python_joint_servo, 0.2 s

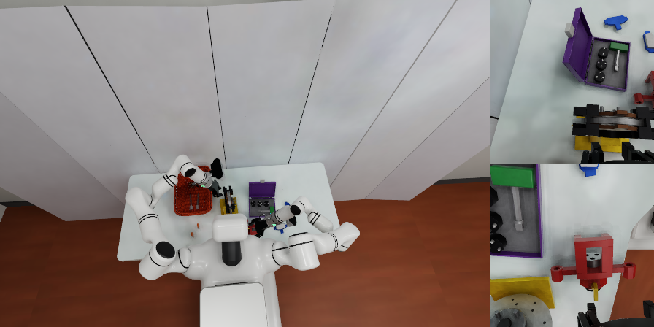R joints 12 82 -120 -115 78 67 125, 183 -94 120, -5 58 -81, -100 -9 0, 61. L joints -62 -83 115 84 -81 -85 25, 365 59 214, 7 -33 -94, -99 -15 -3, 30. Camera -178 -34 1420, 50 -3 -87, -7 -100 0
right.servo_j([0.208, 1.427, -2.103, -2.002, 1.368, 1.177, 2.175])
right.gripper.move(0.061)
left.servo_j([-1.085, -1.453, 2.007, 1.466, -1.416, -1.492, 0.441])
left.gripper.move(0.030)

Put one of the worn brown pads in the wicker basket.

right.servo_j([0.208, 1.427, -2.103, -2.003, 1.368, 1.177, 2.176])
right.gripper.move(0.062)
left.servo_j([-1.129, -1.486, 1.990, 1.476, -1.459, -1.505, 0.427])
